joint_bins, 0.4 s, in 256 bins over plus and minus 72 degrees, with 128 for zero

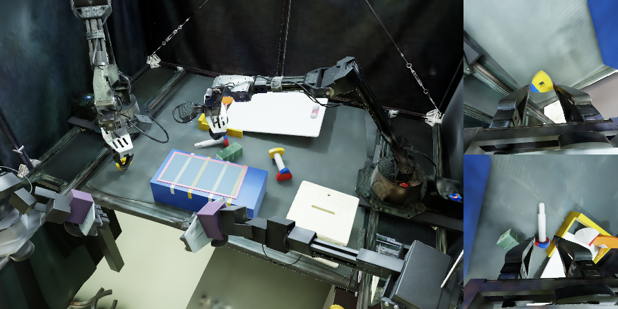R joints 3 39 -27 -12 67 -26, 6 102 67, 18 20 -96, 81 53 26, 41. L joints -54 -7 46 0 50 -112, -213 325 46, -1 0 -100, -55 -84 1, 48. Camera -799 -279 800, 68 27 -68, 37 -93 0

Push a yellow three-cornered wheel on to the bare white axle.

127 128 130 129 124 127 137 128 128 128 128 128 128 19
